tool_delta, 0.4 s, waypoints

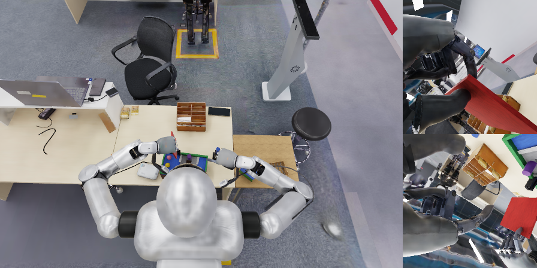R 92 1141 461, -15 88 44, -94 -27 22, 85, tips 53 94 121, 46 197 108, 15 109 55, -1 115 59, -24 114 57. L -147 1125 532, 13 80 59, -98 18 -2, 6, tips 39 -124 81, 42 -129 122, 17 -105 64, 1 -110 63, -23 -110 63. Camera 1402, 0 88 48, 100 0 0

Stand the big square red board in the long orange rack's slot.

R500500500500500500507t500500500i500499500l500500500 L378562546475480427494t500500500r500500500l500500500
